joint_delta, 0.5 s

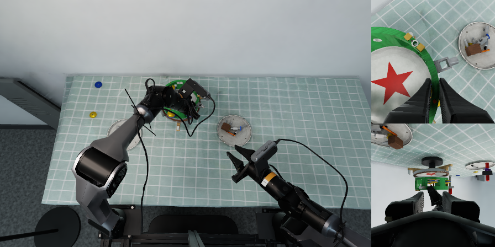R joints 41 56 -12 7 -16 -6, 221 -109 174, 70 59 -40, -65 76 0, 30. L joints -27 109 -86 -24 45 32, 402 33 144, 29 -42 -86, -73 -68 9, 10. Camera 36 50 851, 39 1 -92, 2 -100 0

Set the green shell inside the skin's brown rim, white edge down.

R500500500500500500501 L503487516489502504490
